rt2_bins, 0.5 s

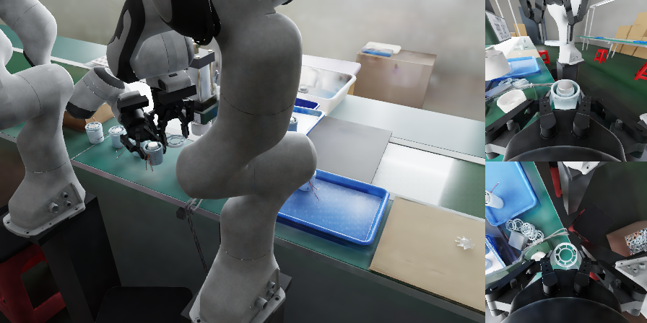R 193 17 203, 0 -8 -100, -91 42 -3, 52. L 217 127 105, -40 -84 -37, -90 43 2, 51. Camera -515 -587 744, 72 40 -57, 48 -88 -1

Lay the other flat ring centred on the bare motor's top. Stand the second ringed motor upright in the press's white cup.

0 138 186 125 129 128 128 218 129 128 128 128 128 128 222
